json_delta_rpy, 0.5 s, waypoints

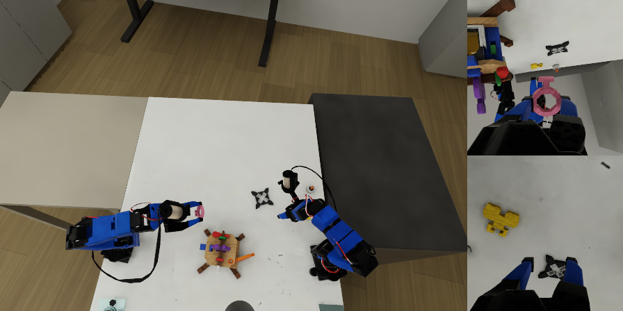R 129 -189 76, 20 18 -96, -56 83 4, 40. L 82 80 154, 28 -83 -49, 96 21 19, 34. Camera -90 -19 824, 47 2 -88, 8 -100 2

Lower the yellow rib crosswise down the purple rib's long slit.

{"right": {"position": {"x": 34.2, "y": -60.6, "z": -31.8}, "rotation": {"roll": -10.0, "pitch": 12.1, "yaw": -26.8}, "grip": 0.36}, "left": {"position": {"x": -72.9, "y": 20.9, "z": 7.7}, "rotation": {"roll": -4.3, "pitch": 10.1, "yaw": -12.2}, "grip": 0.00}}
